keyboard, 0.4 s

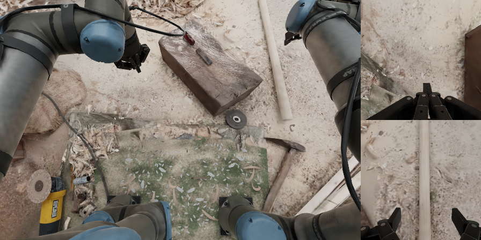R 482 565 497, 0 97 25, 100 0 -1, 88. L -162 529 352, 0 100 -1, 82 1 57, 0. Camera 752, 0 96 28, 100 0 0

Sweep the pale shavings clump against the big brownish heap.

L> a77 f10 s72 x1
